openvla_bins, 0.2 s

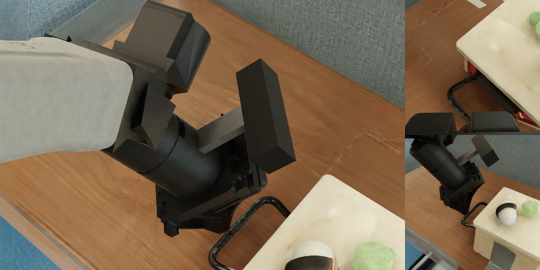R 14 89 628, 62 45 65, 9 78 -62, 0. Camera 593, 0 -61 -79

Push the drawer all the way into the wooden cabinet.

128 128 128 128 128 128 0
